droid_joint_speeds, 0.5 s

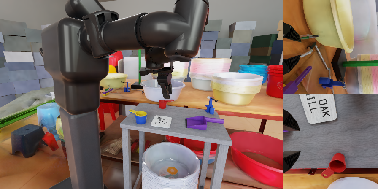R joints -106 -89 120 -153 18 47 60, 372 -275 136, 45 4 -89, 84 33 43, 40. L joints -42 92 -112 -104 60 -53 35, 377 486 51, 97 6 -25, 3 -99 -12, 25. Camera -275 -706 360, 68 68 -28, 71 -71 0

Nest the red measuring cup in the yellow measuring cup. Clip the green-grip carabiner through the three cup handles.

[0.02, 0.13, 0.04, 0.06, 0.24, -0.08, 0.11, 0.58, -0.01, -0.03, 0.01, 0.03, 0.41, -0.02, -0.24, 0.72]
